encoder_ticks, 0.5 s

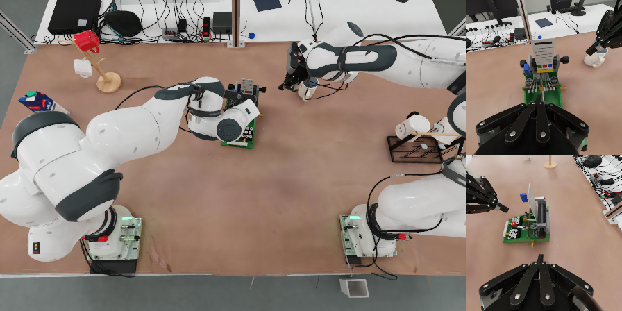R joints -16 20 44 -120 22 148 -76, 549 -186 190, 5 49 -87, 99 -13 -1, 1. L joints -90 24 36 -119 50 160 -90, 436 1 176, 63 -11 -77, -21 -98 -3, 0. Camera -88 20 1054, 35 1 -94, 0 -100 -1
1867,2277,2543,681,2302,3732,1184,1,1028,2325,2457,689,2613,3869,1020,0

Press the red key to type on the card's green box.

1867,2277,2543,681,2302,3732,1185,0,997,2438,2478,714,2669,3903,838,0
